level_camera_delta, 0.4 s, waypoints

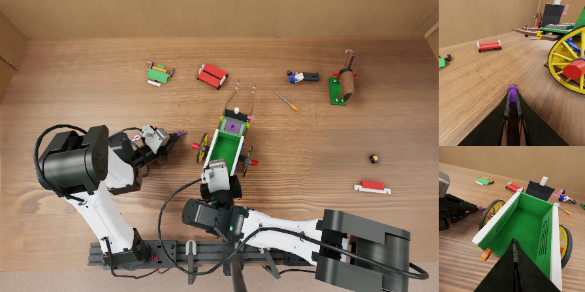R -2 692 171, -6 44 90, 98 -14 14, 0. L -149 770 293, 72 30 63, 66 0 -75, 12. Camera 791, 0 95 32, 100 0 0

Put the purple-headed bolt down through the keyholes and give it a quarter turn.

R503514495495497497500 L502477500500500501488
